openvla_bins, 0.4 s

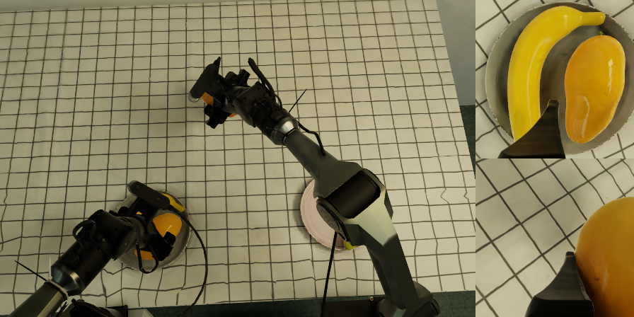R -46 -145 990, -34 -19 92, 55 -83 4, 59. L -180 153 875, 11 15 98, 86 47 -17, 76. Camera 972, 0 -33 -94

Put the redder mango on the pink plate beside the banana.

185 187 105 127 146 173 48 128 123 111 128 128 128 255
